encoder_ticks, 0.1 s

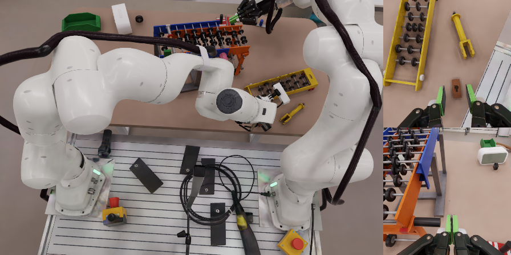R joints 4 28 -1 -94 61 94 -124, 601 -150 146, -25 86 -44, 96 27 -1, 0. L joints -79 21 10 -116 37 171 -47, 216 -278 69, 30 -49 -82, -86 -52 0, 34. Camera -258 -27 1010, 40 1 -92, 6 -100 1
2098,2365,2032,983,2742,3115,643,0,1151,2288,2161,723,2473,3995,1511,34

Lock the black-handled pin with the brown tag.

2098,2365,2032,983,2742,3115,643,0,1138,2305,2177,726,2491,4007,1484,34
